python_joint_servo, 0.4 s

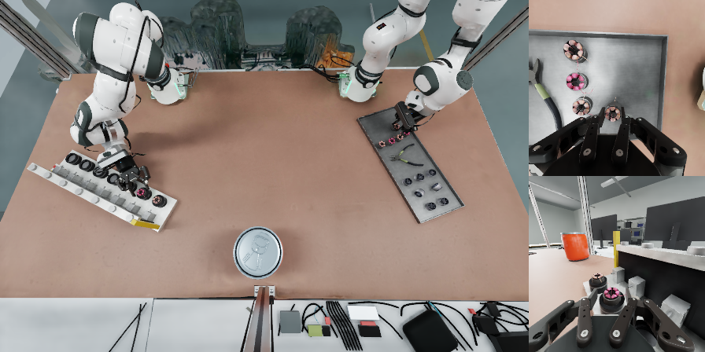R joints 38 54 -51 -142 148 81 -147, 578 -544 67, 83 51 -23, 52 -85 0, 62. L joints 28 -1 7 -171 6 162 102, 226 686 28, -12 -7 -99, -94 -31 13, 36. Camera 818 25 943, -33 -2 -94, 0 100 -2
right.servo_j([0.664, 0.939, -0.882, -2.470, 2.583, 1.416, -2.570])
right.gripper.move(0.062)
left.servo_j([0.487, -0.022, 0.124, -2.983, 0.099, 2.828, 1.774])
left.gripper.move(0.036)

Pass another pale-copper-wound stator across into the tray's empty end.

right.servo_j([0.667, 0.933, -0.885, -2.474, 2.581, 1.417, -2.571])
right.gripper.move(0.061)
left.servo_j([0.490, -0.020, 0.128, -2.993, 0.093, 2.837, 1.779])
left.gripper.move(0.000)
